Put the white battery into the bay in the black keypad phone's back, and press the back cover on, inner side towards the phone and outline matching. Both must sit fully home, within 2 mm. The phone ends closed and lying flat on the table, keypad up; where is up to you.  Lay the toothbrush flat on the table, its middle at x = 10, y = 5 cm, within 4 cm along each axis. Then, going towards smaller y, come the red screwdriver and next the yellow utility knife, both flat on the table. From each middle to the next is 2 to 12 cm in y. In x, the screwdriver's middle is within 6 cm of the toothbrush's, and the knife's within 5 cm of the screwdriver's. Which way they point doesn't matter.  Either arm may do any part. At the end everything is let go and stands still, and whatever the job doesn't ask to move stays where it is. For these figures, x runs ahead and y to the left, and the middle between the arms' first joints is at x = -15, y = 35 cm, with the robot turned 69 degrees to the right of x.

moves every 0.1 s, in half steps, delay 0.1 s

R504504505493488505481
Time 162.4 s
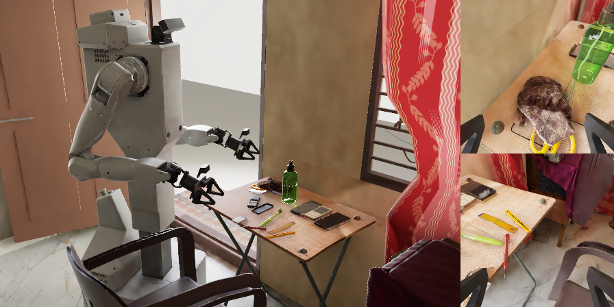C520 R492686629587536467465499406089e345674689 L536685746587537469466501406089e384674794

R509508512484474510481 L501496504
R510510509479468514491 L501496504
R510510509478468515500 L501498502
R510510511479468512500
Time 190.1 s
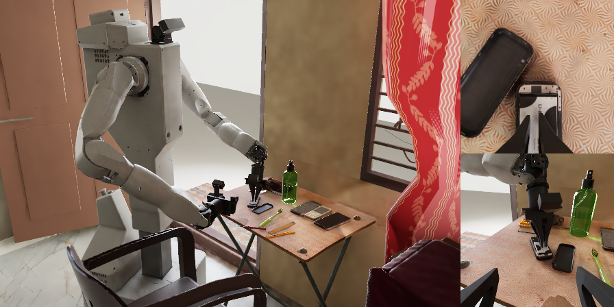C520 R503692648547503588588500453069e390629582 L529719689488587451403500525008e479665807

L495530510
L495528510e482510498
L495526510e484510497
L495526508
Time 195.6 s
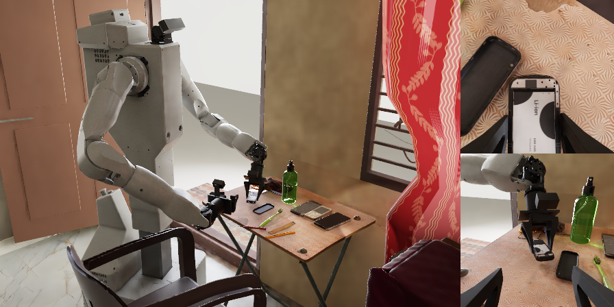C520 R504691651546498589589500454062e391631583 L527715689482580442403497525045e474667809

R517482528514500493500e506536521 L493422492465506510490
R517484528512500493500e503538525 L488424491464506511490
R510492533513500495500 L487428492464506513490
R506496534513498495500 L484436491466508512490
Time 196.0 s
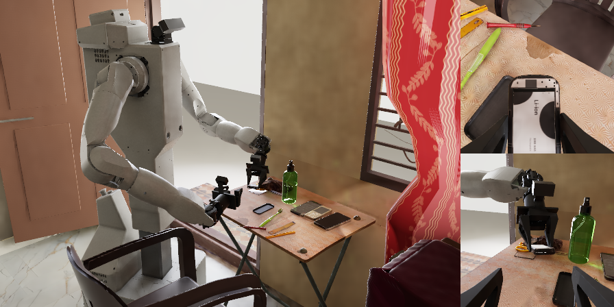C520 R508686655546487588589499454062e393636587 L527699688475562425404496529045e472668811

R511488530514500493500 L488436490464506511490
R517484528514500493500 L489440487462506512490
R517484528514500493500e503540531 L489446487462506514490
R517484528512500493500e500544534 L488460490464506513490
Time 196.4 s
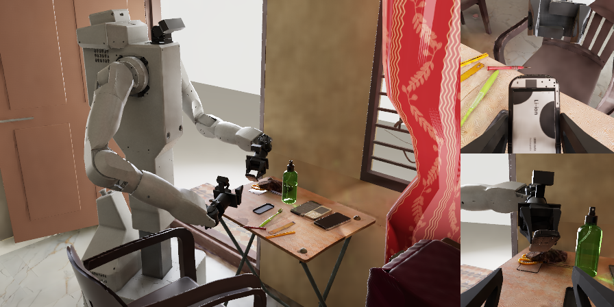C520 R509684661544478587589499454062e394641590 L525687686466538414406496535045e468670811

R510490533513500495500 L490462489464506511490
R502498535512498498500 L490464489464506513490
R511490530511500496500 L491464488462504514490
R517486528509500495500e503534531 L494464489462504514490
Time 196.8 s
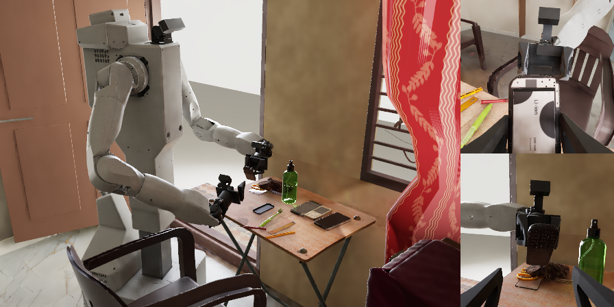C520 R511682666544470585589500454062e395647595 L523680685460513409408496540045e463673806

R517484528507500495500e500536534 L492466490462506514490
R513492529506500500500 L492468490465506510490
R503500531 L497470491469502509490
R506496521 L497474492476502509490
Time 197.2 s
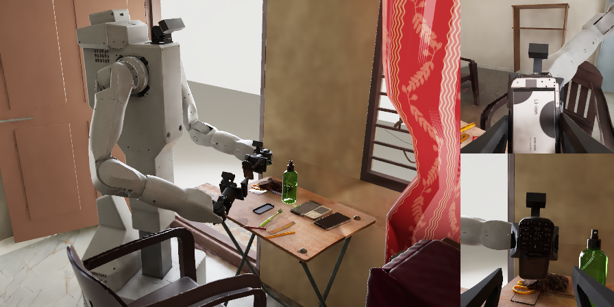C520 R514679670543465583589499454062e396652600 L521675683456487411410498544045e460676799

R508492510e496518518 L501482496485502505490
R508492510e493522522 L501484497486502503490
R506494517 L502478499482502504490
R501500525502498499500 L501476497481500505490
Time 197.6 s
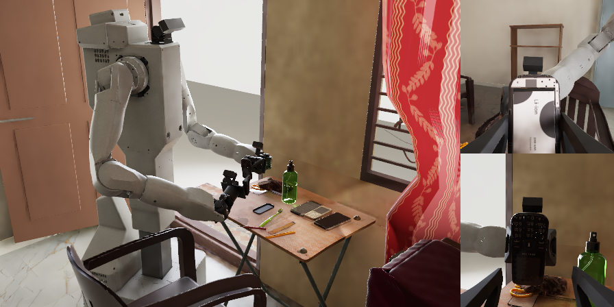C520 R516678671543465583588499453062e396654602 L520673683456475414411499546045e458678794

R505494519 L497476492481502505490
R506492511 L499482496486502503490
R505494507e494512513 L503490497494500500490e510496505
R503496503e494512513 L504490501e510496511
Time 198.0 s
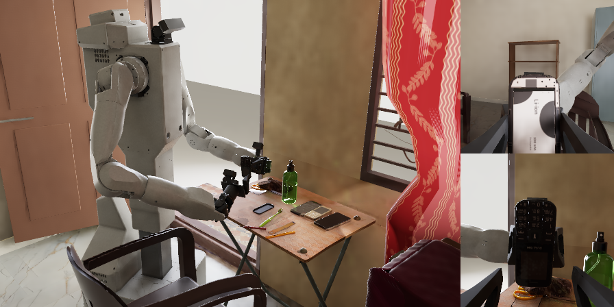C520 R516678674543465583589499454062e396656603 L519670681456464418412500547045e456679791

R499498504 L506494506
R496502508 L506492504
R499500504 L507490502
R501496502 L502492499
